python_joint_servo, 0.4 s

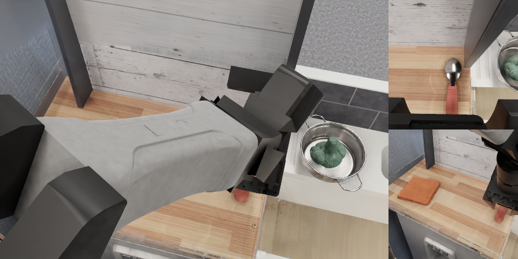R joints -28 87 48 -22 -15 -24, 294 -126 40, 53 0 -85, 0 -100 0, 42. Camera -12 -128 603, 55 14 -82, 25 -97 0
arm.servo_j([-0.486, 1.527, 0.839, -0.376, -0.256, -0.422])
arm.gripper.move(0.042)

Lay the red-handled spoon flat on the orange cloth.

arm.servo_j([-0.479, 1.526, 0.823, -0.366, -0.253, -0.406])
arm.gripper.move(0.041)
